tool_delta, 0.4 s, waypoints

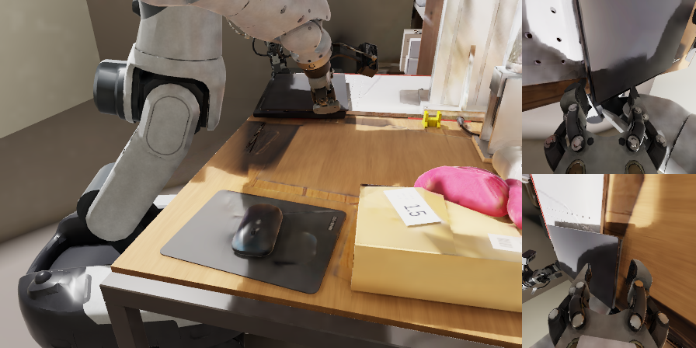R 148 262 869, 33 77 55, -8 60 -80, 64. L 49 276 1194, 15 79 -60, -16 -58 -80, 68. Camera 325, -2 46 89, 100 4 0

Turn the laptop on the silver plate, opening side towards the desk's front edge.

R500500500500500500501 L500506501498500500499
